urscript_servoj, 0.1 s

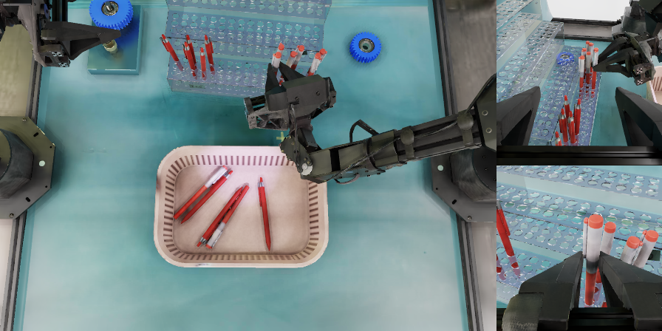R joints 5 20 28 -88 72 136, 160 -56 132, 93 26 -26, 27 -96 0, 11. L joints 66 -30 57 83 -60 -63, 178 194 270, 10 -99 -13, -99 -11 1, 62. Camera -161 6 793, 21 -2 -98, 0 -100 2
servoj([0.0904, 0.3536, 0.4873, -1.5300, 1.2501, 2.3816]) # right
rq_move(212) # right
servoj([1.1597, -0.5171, 0.9865, 1.4525, -1.0546, -1.1080]) # left
rq_move(6) # left

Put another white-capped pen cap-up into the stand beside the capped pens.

servoj([0.0915, 0.3741, 0.4930, -1.5375, 1.2510, 2.4063]) # right
rq_move(255) # right
rq_move(0) # left
